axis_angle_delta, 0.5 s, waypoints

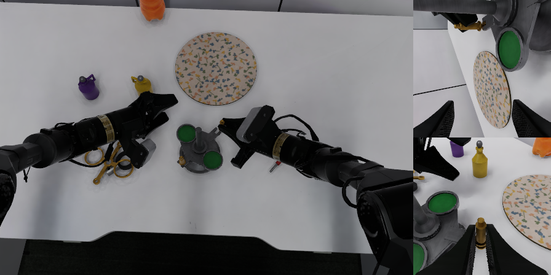R 391 -58 80, 44 78 -44, 87 -49 0, 9. L 418 71 94, 49 -76 -41, -22 35 -91, 60. Camera 104 -28 872, 31 1 -95, 4 -100 0

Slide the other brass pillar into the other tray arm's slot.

right position: -0.5 0.6 0.0; rotation: -0.36 -0.89 0.27 0.5; gripper: 0.0
left position: 0.0 0.0 0.0; rotation: -0.08 -0.62 0.78 0.1; gripper: 6.0
